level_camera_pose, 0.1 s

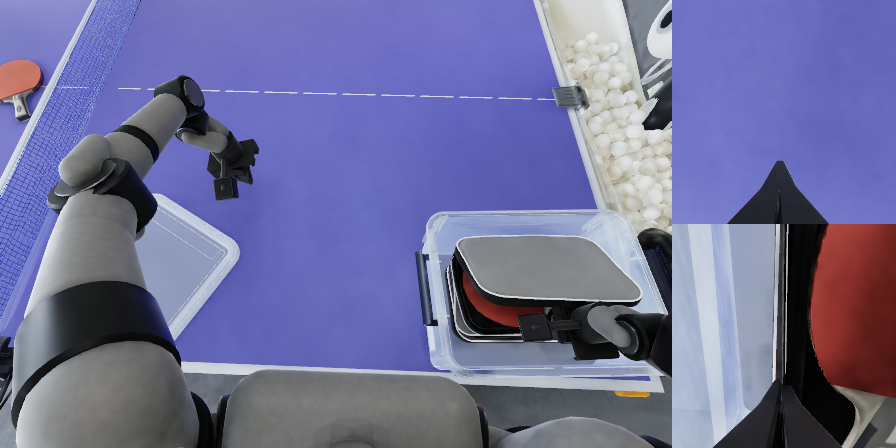R 397 667 92, -1 100 1, -5 -1 100, 1. L -203 696 439, 23 97 -6, -97 22 -5, 0. Camera 775, 0 91 42, 100 0 0
R599667273499600501495499600001 L449674360523597494403522495000

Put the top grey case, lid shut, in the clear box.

R599671273499600501496499600000
